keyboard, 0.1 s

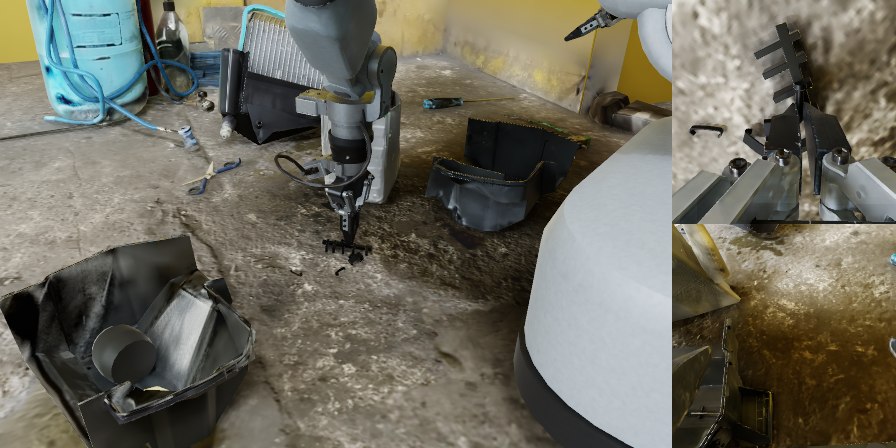R 449 241 1178, -69 61 40, 51 2 86, 101. L 24 506 859, 0 100 0, 54 0 84, 5. Camera 527, 0 48 87, 100 0 0

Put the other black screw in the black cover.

L> r2 w1 x5
